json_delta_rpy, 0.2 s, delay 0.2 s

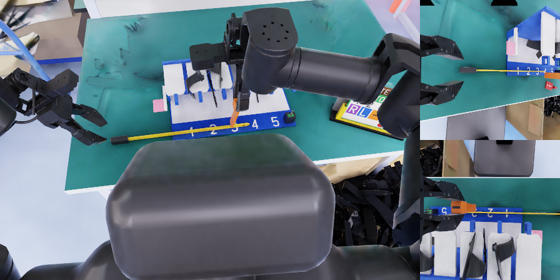R 470 -111 155, 0 -2 -100, 100 7 0, 30. L 457 288 71, 4 -49 -87, -100 -8 0, 52. Camera 5 4 775, 50 -4 -87, -7 -100 0

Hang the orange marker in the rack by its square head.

{"right": {"position": {"x": 5.9, "y": 1.2, "z": 4.4}, "rotation": {"roll": -2.2, "pitch": -0.1, "yaw": -0.3}, "grip": 0.00}}
